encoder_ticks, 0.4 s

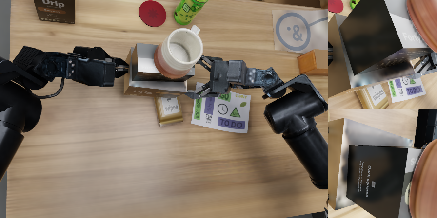R joints 0 -32 26 -110 8 16 53, 380 -58 115, 20 78 -59, 97 -10 20, 74. L joints -3 38 -22 -96 -8 -14 -59, 398 113 123, 17 -83 -54, -91 9 -41, 4. Camera 180 213 762, 16 -30 -94, -7 -95 29
2046,1679,2350,798,2141,2228,2656,74,2009,2475,1795,961,1960,1889,1381,4

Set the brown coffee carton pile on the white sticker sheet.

2130,1617,2275,758,2092,2179,2649,72,2004,2429,1749,913,1922,1936,1386,3
